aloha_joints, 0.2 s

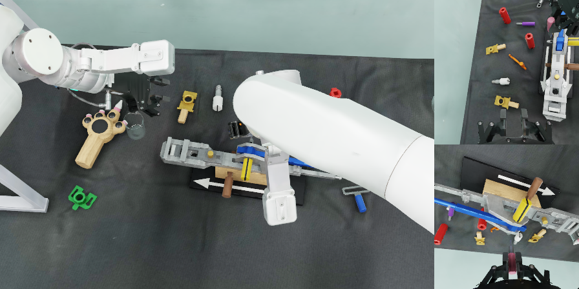R joints 101 4 -115 -63 -24 -38 47, 564 19 170, 36 9 -93, -26 96 -1, 10. L joints -89 38 109 -51 -50 -5 -54, 620 179 183, 32 -59 -74, -94 -9 -33, 21. Camera 141 45 955, 45 4 -89, 8 -100 0
[-1.561, 0.660, 1.899, -0.888, -0.868, -0.085, -0.940, 0.30, 1.757, 0.075, -2.010, -1.108, -0.414, -0.663, 0.828, 0.14]

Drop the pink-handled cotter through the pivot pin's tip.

[-1.561, 0.660, 1.899, -0.888, -0.868, -0.085, -0.940, 0.30, 1.752, 0.077, -2.008, -1.111, -0.420, -0.660, 0.826, 0.00]
